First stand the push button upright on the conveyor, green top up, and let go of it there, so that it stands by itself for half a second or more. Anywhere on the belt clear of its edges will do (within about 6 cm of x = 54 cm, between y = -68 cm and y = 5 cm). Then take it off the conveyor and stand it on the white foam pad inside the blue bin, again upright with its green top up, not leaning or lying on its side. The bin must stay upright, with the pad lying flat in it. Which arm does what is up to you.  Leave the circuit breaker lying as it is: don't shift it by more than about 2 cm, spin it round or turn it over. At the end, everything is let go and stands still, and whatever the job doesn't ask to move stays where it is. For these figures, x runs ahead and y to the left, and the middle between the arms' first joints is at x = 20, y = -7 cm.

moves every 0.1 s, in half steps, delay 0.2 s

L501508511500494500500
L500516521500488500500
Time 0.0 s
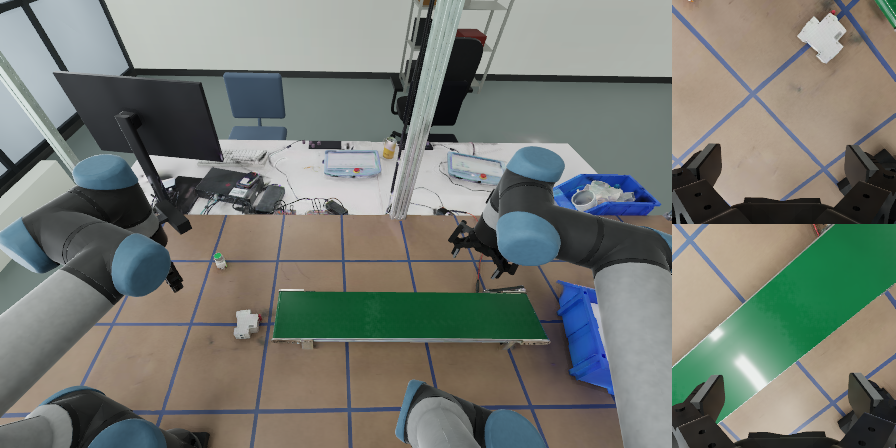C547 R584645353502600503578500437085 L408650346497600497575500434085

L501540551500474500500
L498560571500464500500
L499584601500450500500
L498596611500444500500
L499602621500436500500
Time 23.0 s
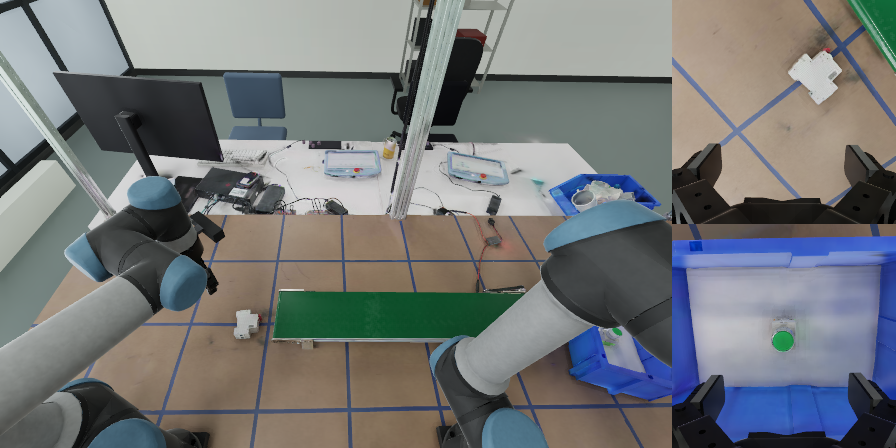C547 R703679340500600500470500405085 L420666353500600500578500437085

hold
hold
hold
hold
hold
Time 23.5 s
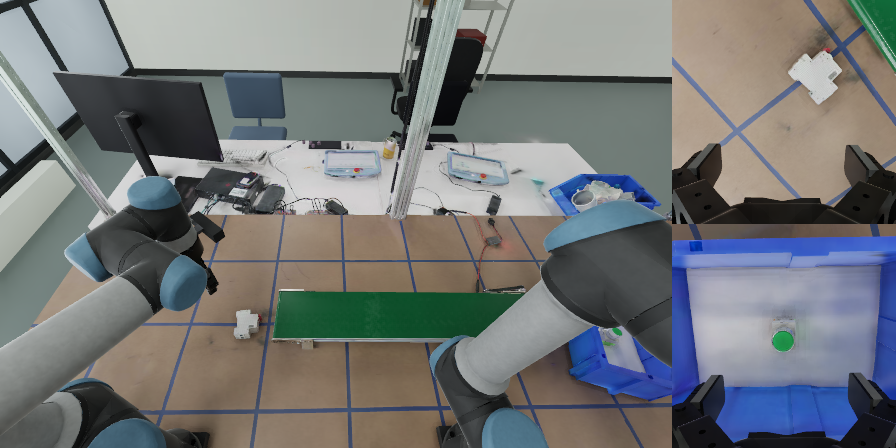C547 R703679340500600500470500405085 L420666353500600500578500437085

done
